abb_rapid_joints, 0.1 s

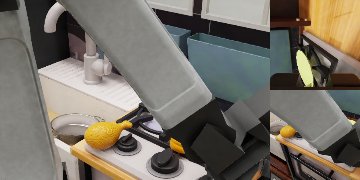R joints -41 85 30 6 -39 55, 307 -89 41, 80 14 -58, -58 -9 -81, 12. Camera -146 -274 398, 69 56 -46, 63 -77 0
MoveAbsJ [-41.1,85.1,30.2,6.3,-39.0,55.1], vmax, fine, tool0;
g_MoveTo 12.3;

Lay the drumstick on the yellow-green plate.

MoveAbsJ [-38.6,69.4,24.9,2.9,-32.7,55.7], vmax, fine, tool0;
g_MoveTo 52.9;
